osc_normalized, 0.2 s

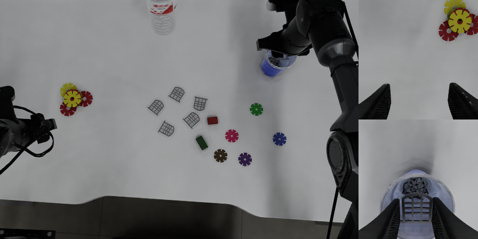R 476 -232 99, 15 2 -99, 17 -99 0, 29. L 240 295 143, 23 10 -97, 36 -93 -1, 57. Camera 104 -22 874, 24 2 -97, 7 -100 0

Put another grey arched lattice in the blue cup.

[-0.002, 0.001, -0.046, 0.002, 0.015, -0.002, 0.59, 0.000, 0.000, 0.000, 0.000, 0.000, 0.000, -0.14]
